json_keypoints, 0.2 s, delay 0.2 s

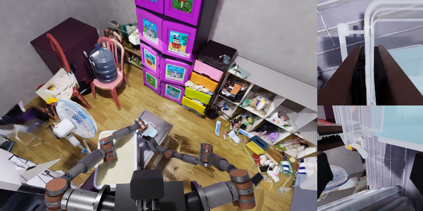R 506 59 79, 63 65 -43, -30 -31 -90, 72. L 572 97 89, 11 0 -99, 65 -76 7, 7. Camera -94 -34 1548, 54 -2 -84, -5 -100 0
{"right": {"points": [430.5, -18.4, 130.5, 519.8, 73.4, 120.2, 491.9, 45.2, 37.2]}, "left": {"points": [559.0, 96.4, 208.8, 581.0, 86.2, 90.5, 563.5, 106.8, 88.5]}}

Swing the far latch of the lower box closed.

{"right": {"points": [420.8, -15.4, 131.3, 510.8, 75.7, 120.4, 482.7, 47.1, 37.6]}, "left": {"points": [559.0, 96.5, 208.8, 578.7, 89.1, 90.2, 565.8, 104.3, 88.8]}}
